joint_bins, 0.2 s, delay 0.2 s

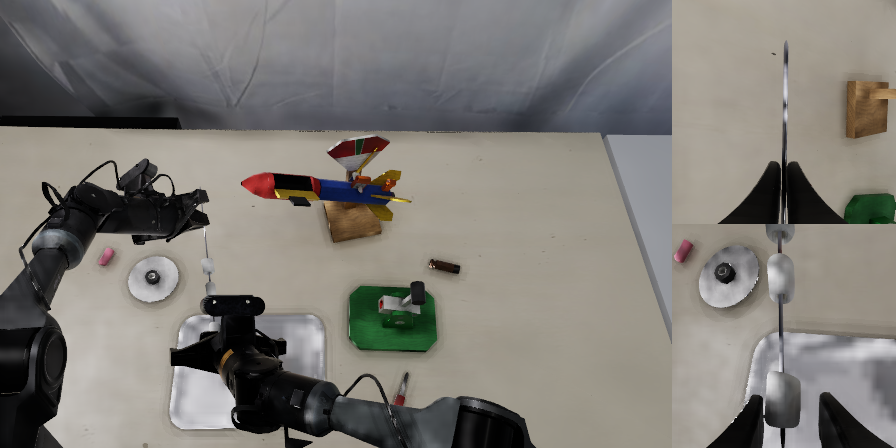R joints 71 111 -77 -37 32 94, 229 139 134, 52 38 -77, 18 -92 -34, 28. L joints 3 110 -74 -50 48 16, 436 190 139, 37 -54 -76, 15 -77 62, 2. Camera -4 -3 926, 48 -5 -88, -2 -100 4

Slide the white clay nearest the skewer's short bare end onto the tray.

128 128 129 128 128 128 71 128 128 128 128 128 128 0
